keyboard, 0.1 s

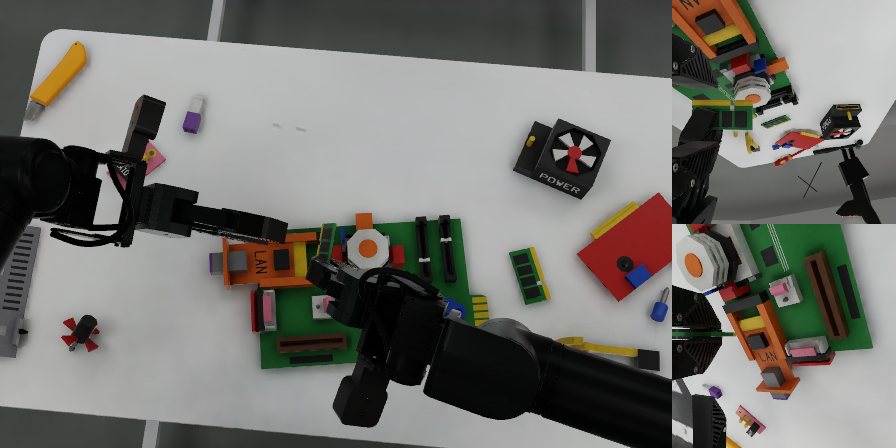R -16 1031 272, -38 78 49, -88 -47 6, 9. L -82 995 308, 88 47 -6, 44 -86 -24, 49. Camera 1158, 0 95 31, 100 0 0

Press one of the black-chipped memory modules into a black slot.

R> d17 f1 w4 k1 q1 l2 x9 L> d1
